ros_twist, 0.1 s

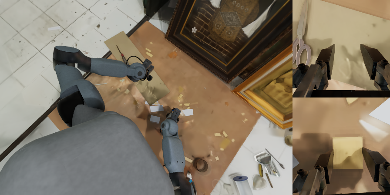R 401 73 18, 44 21 -87, 44 -90 1, 45. L 382 394 133, 35 12 -93, 31 -95 0, 38. Camera 108 11 1199, 15 23 -96, 84 -55 0

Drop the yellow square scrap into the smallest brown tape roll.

right_twist: {linear: {x: 0.014, y: -0.006, z: 0.024}, angular: {x: -0.03, y: -0.06, z: 0.04}}
right_gripper: {position: 0.037}
left_twist: {linear: {x: 0.000, y: 0.000, z: 0.000}, angular: {x: 0.00, y: 0.00, z: 0.00}}
left_gripper: {position: 0.039}
